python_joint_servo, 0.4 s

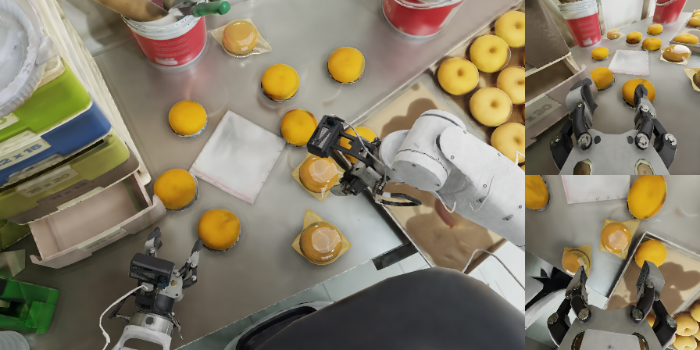R joints -73 -40 73 -120 -36 1 84, 375 -235 117, 29 25 -92, 57 -82 -4, 94. L joints 105 -77 -80 -104 92 -24 5, 394 108 93, 78 -60 -17, -62 -78 -8, 68. Camera 197 23 1001, 26 -12 -96, -42 -91 0
right.servo_j([-1.267, -0.701, 1.282, -2.097, -0.635, 0.013, 1.467])
right.gripper.move(0.094)
left.servo_j([1.825, -1.346, -1.402, -1.819, 1.603, -0.427, 0.088])
left.gripper.move(0.068)

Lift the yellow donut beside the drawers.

right.servo_j([-1.016, -0.717, 1.001, -2.024, -0.610, 0.102, 1.511])
right.gripper.move(0.090)
left.servo_j([1.751, -1.296, -1.339, -1.747, 1.626, -0.520, 0.120])
left.gripper.move(0.081)
